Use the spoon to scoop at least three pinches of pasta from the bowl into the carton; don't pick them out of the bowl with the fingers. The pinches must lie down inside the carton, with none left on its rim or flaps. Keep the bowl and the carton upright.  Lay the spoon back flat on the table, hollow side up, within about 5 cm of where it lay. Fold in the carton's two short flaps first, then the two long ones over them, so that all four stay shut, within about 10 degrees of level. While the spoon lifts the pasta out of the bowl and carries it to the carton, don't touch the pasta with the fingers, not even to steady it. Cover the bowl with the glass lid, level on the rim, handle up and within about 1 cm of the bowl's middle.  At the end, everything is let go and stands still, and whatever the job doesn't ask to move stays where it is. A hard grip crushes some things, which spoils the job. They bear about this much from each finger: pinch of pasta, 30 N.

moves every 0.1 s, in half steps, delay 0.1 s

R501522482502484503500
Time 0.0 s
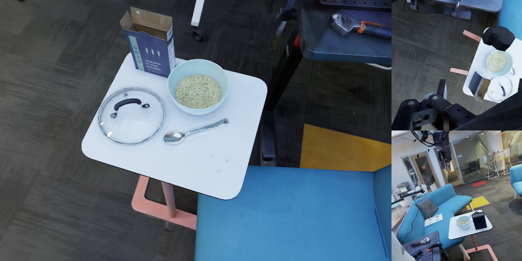C563 R516493412515598491506490401086e625429424

R504544462505468506500
R504564445508454511495
R508572437509448513495
R511574437511446515495
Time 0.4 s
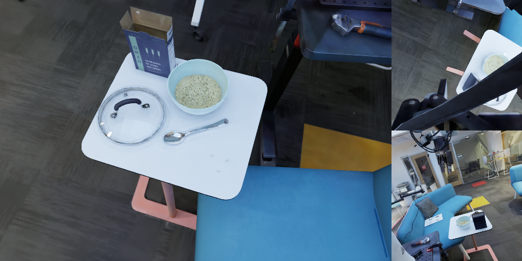C563 R515499406514599494520491402083e626429424

R512570442510446517500
R513568446510444517500
R514568448509444519500
R514568448509444519495
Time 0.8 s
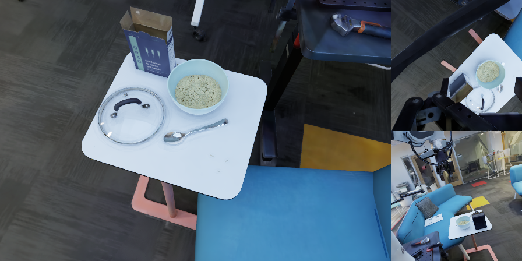C563 R516511395508600501546497411080e627429424

R514568448510444517495
R513566446510444517494
R510566446510444517500
R509566444509444516500
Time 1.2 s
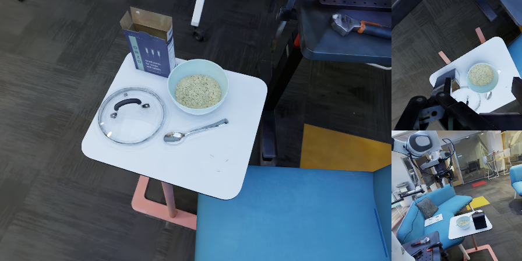C563 R517522386500600506569504428073e628429423

R507568445509444516500
R506570444509444516495
R504570440509444516495
R504572440508444514494
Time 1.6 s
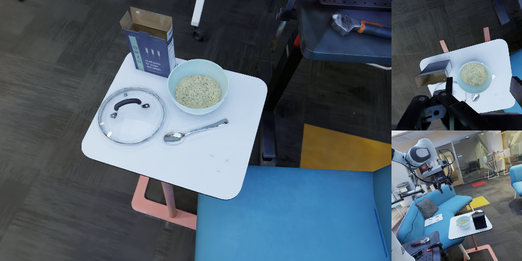C563 R519532377490599509585513449069e627429423

R502572439508444514500
R502572439511444512500
R501572437514446509500
R502572434519446509495
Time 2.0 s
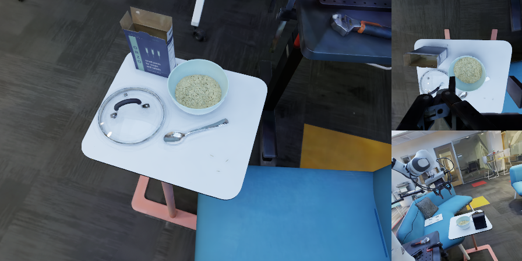C563 R520543368481598510595520475065e623429420

R502574432522448506495
R501574430522448503495
R499574427524450502500
R493572423524452502500
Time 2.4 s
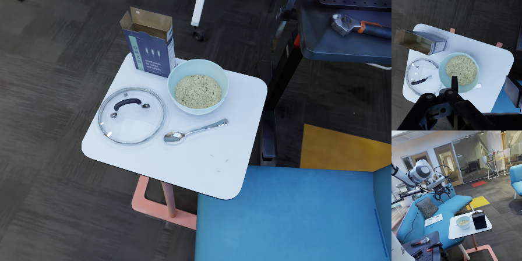C563 R522554360475596515597525505059e614429415

R493572419524452502500
R491572417524454502495
R493574416524454502495
R493574419524456502494
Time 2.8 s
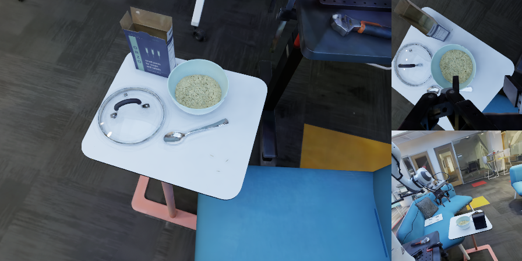C563 R523564350469593521591524533055e602431409

R492574421525456504500
R492572421527456503495
R492572421528456504500
R492572421528456504500
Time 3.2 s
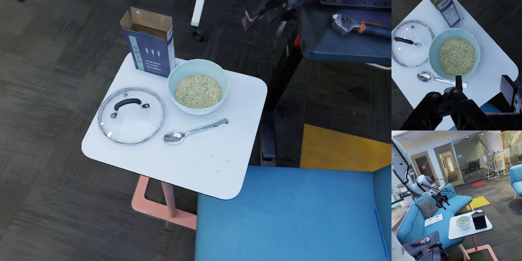C563 R524576340462590523579519558049e590437401

R491572423529456506500
R488550442521470505500
R485546446520470503500
R482540451518470504500
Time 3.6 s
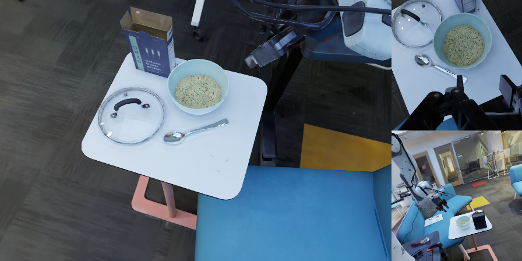C563 R526586331456587524566512575048e581444393

R481538454519470506500
R484528465516480505500
R486524468514482505493
R485520469514482505493
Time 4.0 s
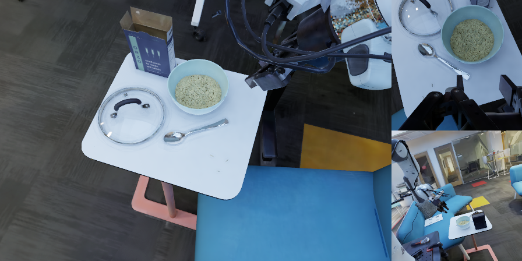C563 R526591326453585524555507583047e577449388

R483518473511484505495
R484516475511486505500
R483514477511488505500
R485512479509488506500
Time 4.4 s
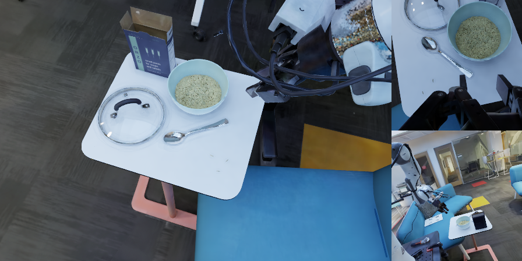C563 R526594323451584524549504587040e576452385

R485512479509488506500
R486512478509488506500
R485506483508490504500
R485502486506494505500
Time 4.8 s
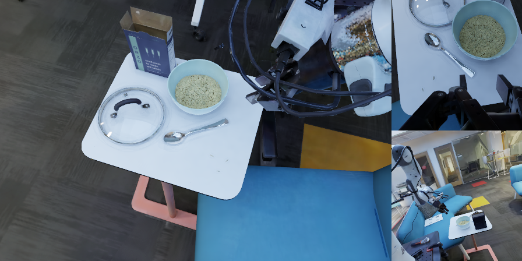C563 R526597321449583524545502590040e575454383

R485498489504496505500
R484496492504498505500
R485496493504498505500
R485496493504498505500
R487496492504498505500
R487496492504498505500
R487496492504498505500
R487496492504498505500
R487496492504498505500
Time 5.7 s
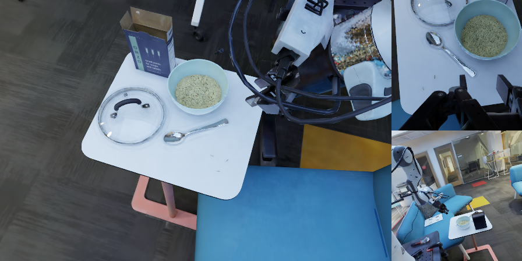C563 R525597320449582524543501590040e575455382

R490496493
R492498496
R496500498
hold
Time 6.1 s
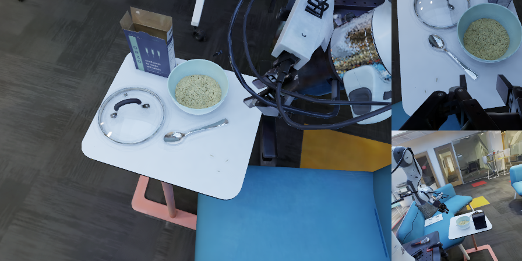C563 R524597320447581524543501590040e575456381

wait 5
R492528506
R484556512
R479580515
R478596514
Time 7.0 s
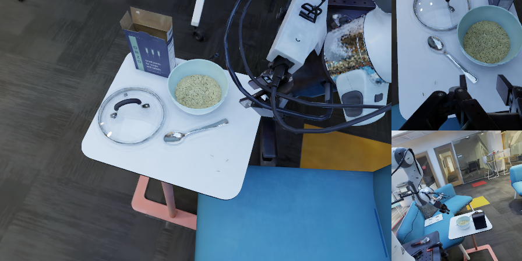C563 R522600321446580525542499591040e573458380

R479604508495502496500
R480602503493502498500
R478602501492502496500
R480598500490502497500
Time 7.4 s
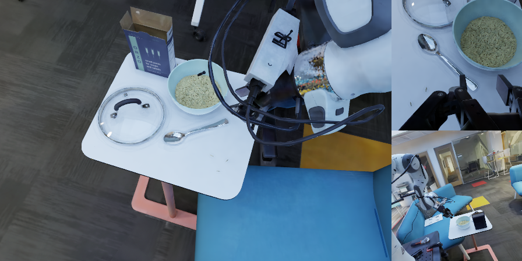C563 R518613325445579527541497591040e568466376

R482590499490504497500
R489568495490504497500
R490556493490504497500
R490546490490502497500
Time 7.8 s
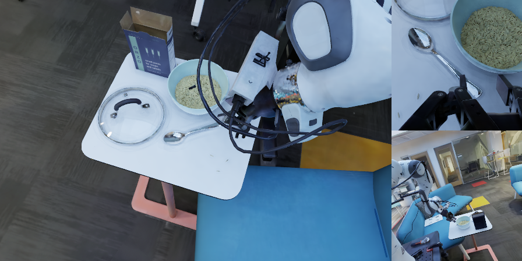C563 R514625328446579527542497591040e564475374

R493538490490502497500
R494536492490502497500
R497534492490502497500
R499530491490502497500
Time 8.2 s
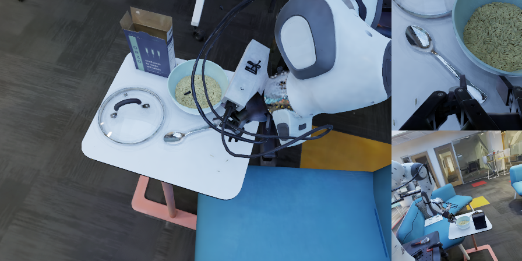C563 R512630328445579527541497591040e562479373

R500528493490504497500
R500526493490504497500
R500526493490502497500
R500526493490502497500
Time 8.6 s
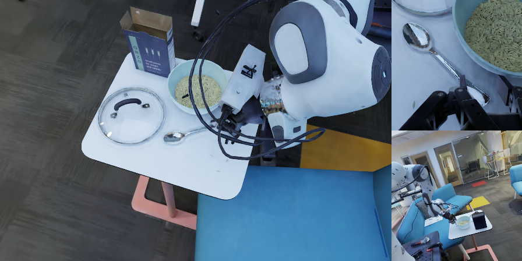C563 R511633328445579527541497591040e561482372

R503522490490502497500
R506516491492504496500
R507510490492504496500
R509508489490504497500
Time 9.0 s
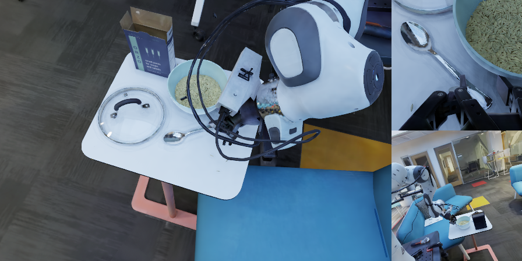C563 R510635329445579527541498591040e561484372

R510506490492502496500
R510506490492502496500
R510506493492504496500
R510506493492504496500
R510506493492504496500
R510508493492504496500
R510508493492504496500
R508506494493502498500
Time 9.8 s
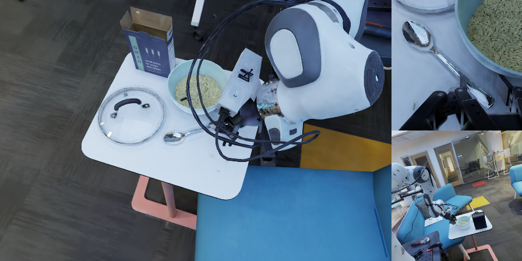C563 R510635328445580526541498591040e561484372

R506506495493502498500
R506506495493502498500
R506506495493502498500
R506504495493502498500
R508504494493502498500
R506504498
R506502498
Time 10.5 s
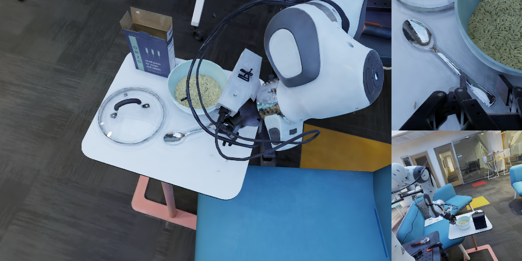C563 R511636328446580525542499591040e561484372

R506502498
R506502498
R506502498
R506502498
R504502499
hold
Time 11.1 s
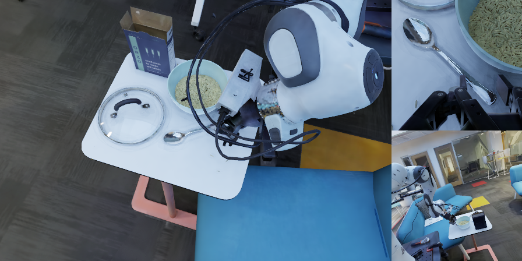C563 R511636327446581524542501591040e561484372

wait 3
R502502503
R501508504
R501510504
R501512504
R501512502
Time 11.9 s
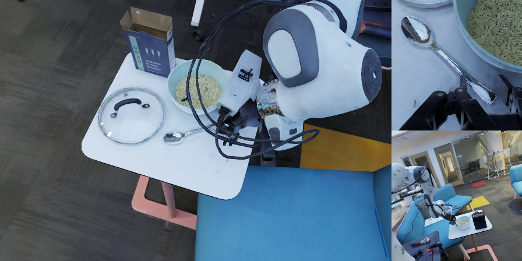C563 R511637328447581524542501591040e561485372

R499510498
R498510497
R496510495
R495510494
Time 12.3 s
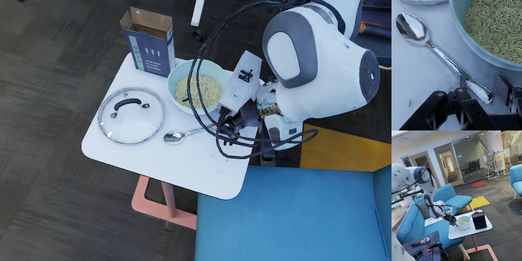C563 R512639328447581525542500591040e560485372

R495510494
R494510492
R495512494
R494514495
R500500500
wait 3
R495502489
R489502478
R495504466499498498500
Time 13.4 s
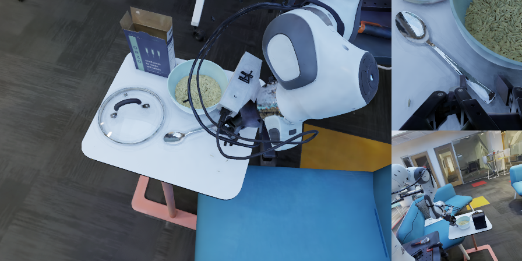C563 R512639328447581524542501591041e561486371

R501506457499496498500
R506506451498494497500
R509506449498492494500
R508506447497492492500
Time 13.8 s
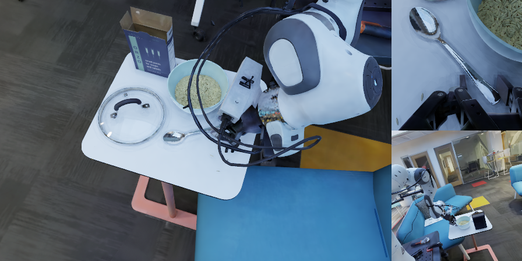C563 R512639322446581521540503592041e561487370

R507506448497492490500
R502506449495494486500
R501506447495494484500
R498508450496496481500
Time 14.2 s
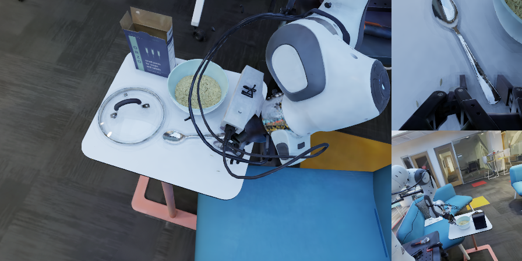C563 R513639316447583517537505593041e561488369

R493508450496496478500
R490510453494496475495
R487510452493496473495
R488510457494496475500
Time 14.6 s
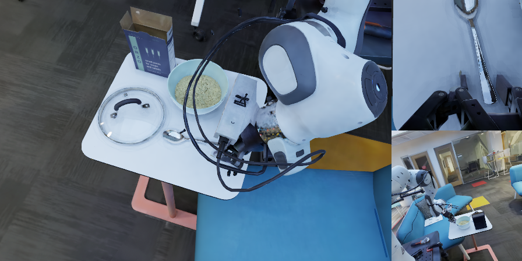C563 R512639309454588512534505594035e559490371

R489510461495496476500
R491508474495498476500
R494506485495498476500
R489502498493498470500
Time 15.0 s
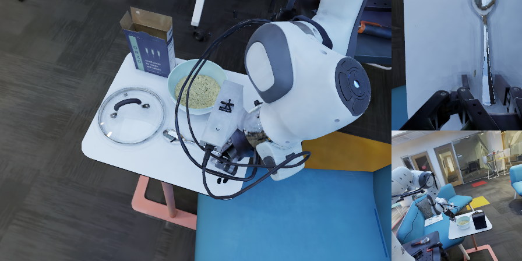C563 R511639305461592510534504594035e556493374

R485498506492498461500
R485498506492498469500
R484494505491498467500
R488494501491496467500
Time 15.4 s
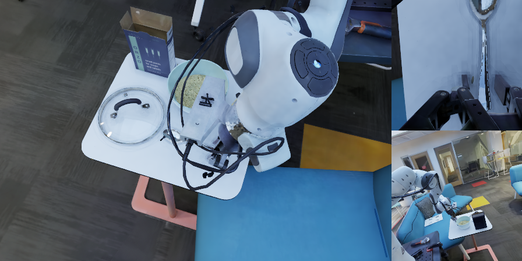C563 R509639308474596507534502594035e551494380

R493494498491496467500
R492494499492496469495
R491494501492496469495
R491494501493496470500
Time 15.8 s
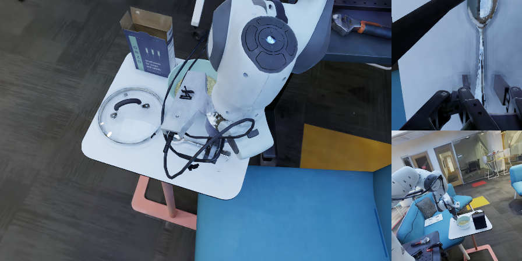C563 R507638309486599503533502594032e546495388

R492494503494496472500
R497494500497498480500
R501494494499498486500
R504494492502498489500
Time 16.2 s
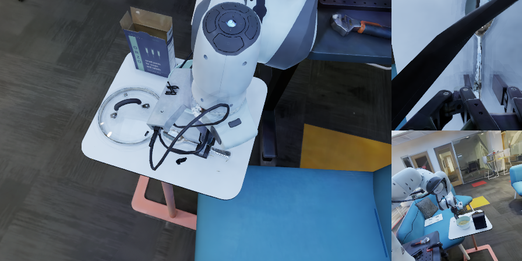C563 R505638310496600499533502594030e543498393

R506494491503496490500
R504492492503496490500
R501492494501498492500
R500492497501498492500
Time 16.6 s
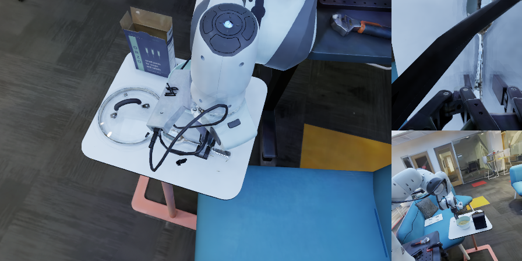C563 R506638310497600499533502594030e543498393

R500492497502498493500
R500492497502498493500
R500492497502498493500
R500492497502498493500
R500492497502498493500
R500494497502498493500
R500496497
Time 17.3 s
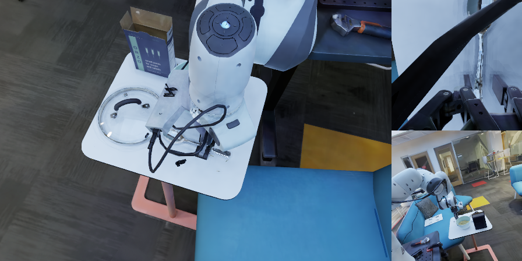C563 R506637310499600500532500595030e543498393

hold
hold
hold
hold
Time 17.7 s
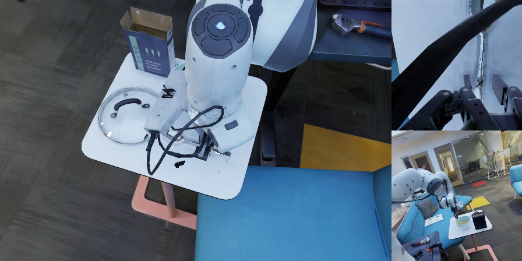C563 R506637309500600500532500595030e543499393

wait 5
R498504501
R498508501
R498512501
R497514500
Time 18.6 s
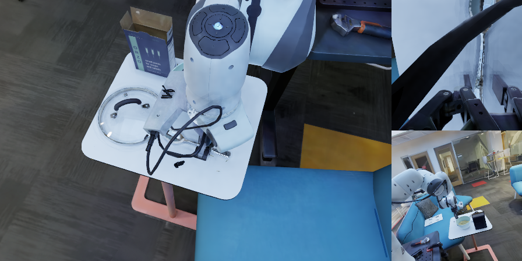C563 R506638310500600500532500595030e542500394

R497514500
R496512501
R497512500
R496510501
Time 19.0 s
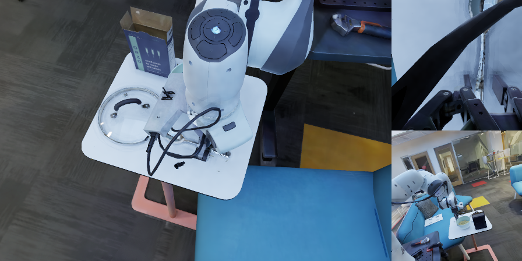C563 R506639310501600500532500595030e542501394

R494510499
R494512499
R494512499
R497514500
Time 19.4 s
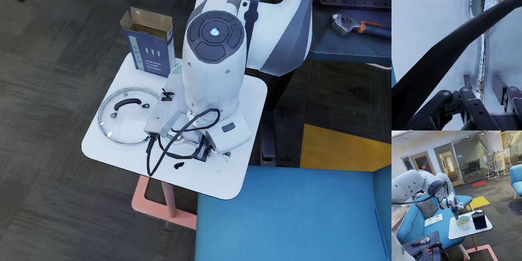C563 R506640310501600500532500595030e542502394

R497516500
R497520500
R500500500500500500500
hold
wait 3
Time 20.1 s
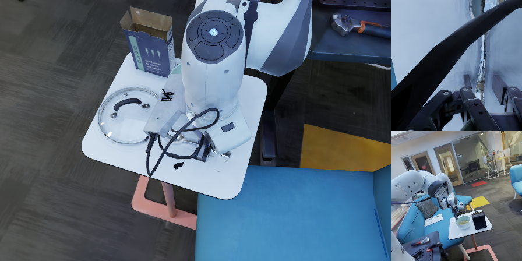C563 R506640310502600500532500595030e542502394

R498500501501500502485
R498502501501500502485
R498502501501500502474
R501504502501500502484
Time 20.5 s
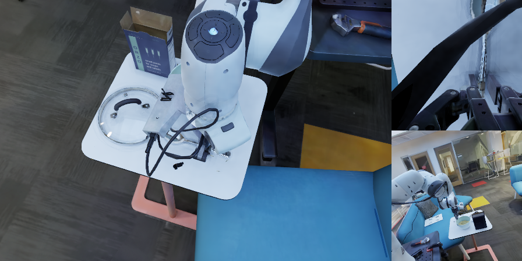C563 R506640309502600500532500595016e542502394

R501484502501500502485
R501464502501500502491
R501424502502514503491
R501384504504530505491
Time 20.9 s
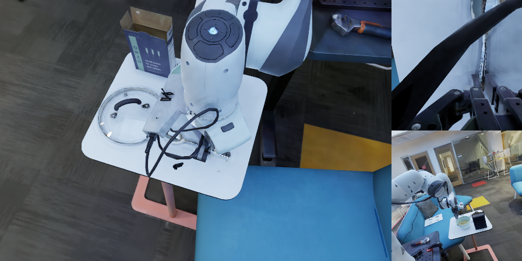C563 R506639309502600499533500594011e542500394

R499358518506544508491
R498350534507552510491
R499378546507556512491
R501410552503556515491
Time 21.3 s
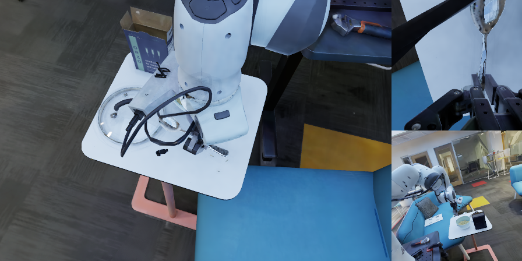C563 R503622306499600498551502586011e544490395

R502440553502558516491
R499456553500558517491
R493462548499558518491
R487460547497558520491
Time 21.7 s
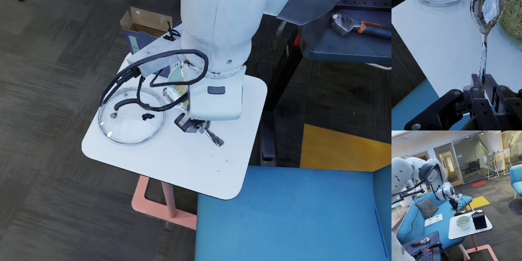C563 R501613311494600501573504569011e547479396

R485458543495558521491
R482456543497558522491
R482456543497558522491
R482456543497558522491
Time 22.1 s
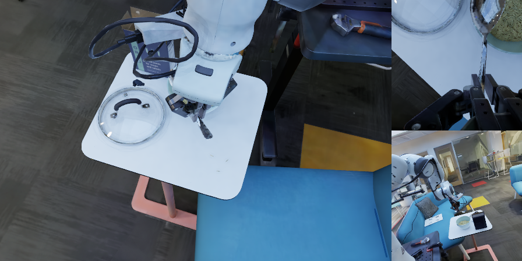C563 R498608316486599503590512542011e551472396

R482456543497556522491
R482458543495556524491
R480460544495556524491
R480462544494556522491
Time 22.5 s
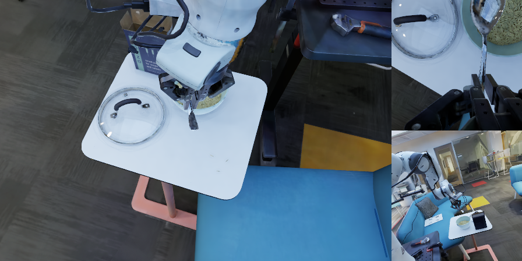C563 R494605319480598506597519518011e554468394

R479464545494556522491
R479466545494556522491
R480468547492554526491
R480472547488552528491
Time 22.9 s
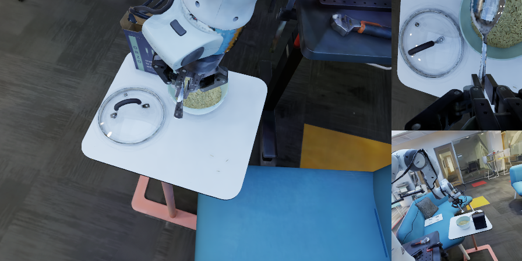C563 R490601324475596511596527490011e558464392

R480474547485550531491
R480476547484550532491
R480476547482548533491
R481478546482548533491
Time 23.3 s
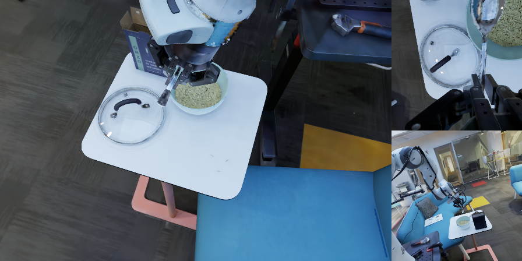C563 R485599329465593513586538465011e561462390

R484480546482548533491
R484482546481546531491
R484484546479546533491
R484484546478546531491
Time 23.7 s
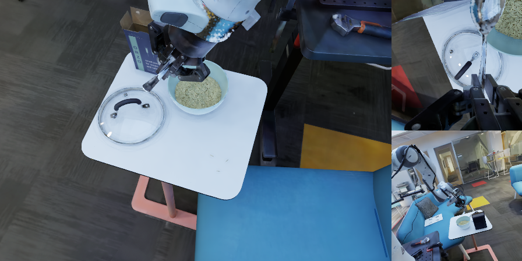C563 R481598334454587517568547443010e564461387

R484486546478546531491
R485488543480546530491
R486494542480546530491
R488500541481546531491
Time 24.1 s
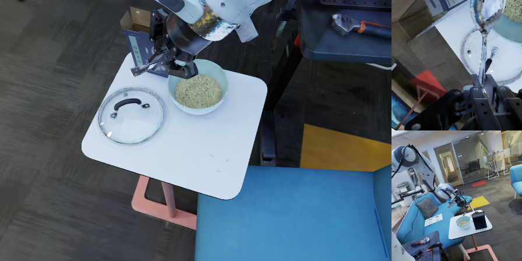C563 R477597338446581520545549425010e567461383

R492510536482544533491
R495518531481538531491
R498518524484528526491
R495518521486524525491
